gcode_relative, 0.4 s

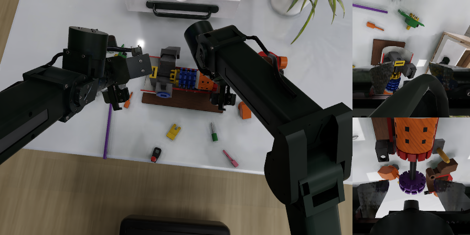R 475 -115 136, 17 -40 -90, 98 -3 20, 71. L 461 171 212, 55 -10 -83, 82 25 51, 69. Camera 207 12 773, 24 2 -97, 7 -100 0

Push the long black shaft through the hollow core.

T1 G91 G1 X-5.1 Y-12.5 Z-1.8 A7.4 B-7.5 C3.4 S71.8
T2 G91 G1 X0.0 Y0.0 Z0.0 A0.0 B0.0 C0.0 S69.8
